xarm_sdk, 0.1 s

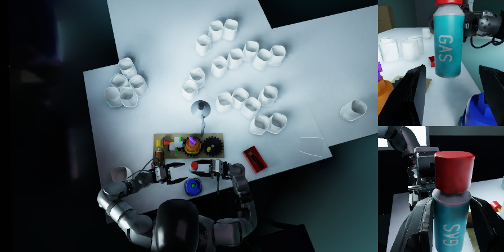R 233 -42 190, 8 99 8, 100 -8 0, 34. L 224 3 151, 18 -98 11, -98 -19 -1, 52. Camera 77 -22 1150, 33 0 -94, -1 -100 0
right.set_servo_cartesian([232.7, -41.9, 190.4, 0.7, -85.6, -95.5])
right.set_gripper_position(360)
left.set_servo_cartesian([223.5, 3.4, 151.2, -4.8, -83.9, 105.6])
left.set_gripper_position(556)

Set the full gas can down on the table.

right.set_gripper_position(0)
left.set_servo_cartesian([227.2, -7.2, 151.2, -9.0, -84.6, 109.9])
left.set_gripper_position(552)
